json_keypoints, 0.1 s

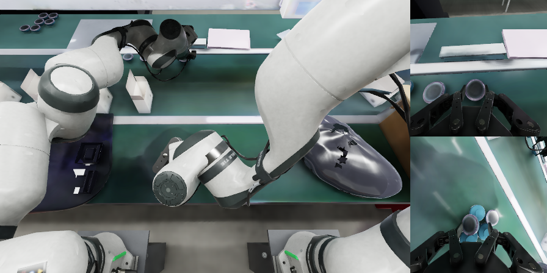R 298 33 34, 46 -10 -88, 70 -56 43, 71. L 874 105 21, 57 -2 -82, -6 -100 -1, 53. Camera 62 3 704, 46 -1 -89, -1 -100 0
{"right": {"points": [243.2, 44.7, 140.1, 266.2, 58.4, 14.6, 330.3, 7.0, 53.7]}, "left": {"points": [805.0, 108.4, 118.9, 871.9, 69.0, 20.4, 876.0, 141.8, 21.0]}}

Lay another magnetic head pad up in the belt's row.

{"right": {"points": [243.0, 45.3, 134.7, 263.0, 60.4, 9.0, 327.5, 8.9, 45.5]}, "left": {"points": [804.2, 108.6, 117.2, 871.9, 88.8, 18.7, 873.6, 121.9, 18.8]}}
